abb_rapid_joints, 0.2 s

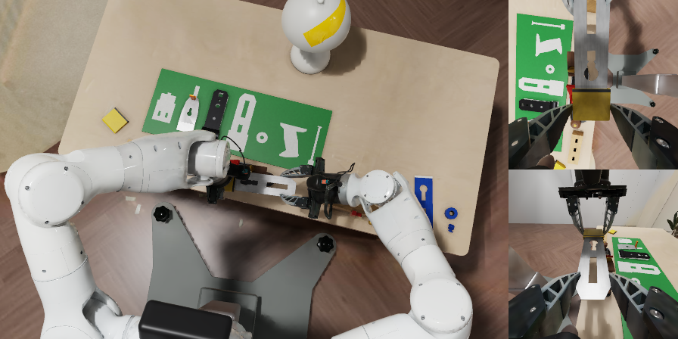R joints 8 -32 -41 -88 67 -19 53, 390 -114 165, -5 86 -51, 100 6 1, 50. L joints -35 -72 47 -104 -86 41 -27, 380 41 170, 2 -8 -100, -100 -7 -2, 58. Camera 163 -93 1413, 20 5 -98, 20 -98 -1
T_ROB_R: MoveAbsJ [7.8,-31.8,-40.9,-88.3,67.2,-19.5,52.7], vmax, fine, tool0;
T_ROB_R: g_MoveTo 49.9;
T_ROB_L: MoveAbsJ [-35.1,-71.8,47.0,-103.9,-86.0,41.2,-26.7], vmax, fine, tool0;
T_ROB_L: g_MoveTo 57.6;

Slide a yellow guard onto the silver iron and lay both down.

T_ROB_R: MoveAbsJ [7.8,-31.8,-40.9,-88.3,67.3,-19.5,52.8], vmax, fine, tool0;
T_ROB_R: g_MoveTo 38.2;
T_ROB_L: MoveAbsJ [-35.2,-73.6,47.0,-102.9,-87.8,40.5,-26.3], vmax, fine, tool0;
T_ROB_L: g_MoveTo 46.0;
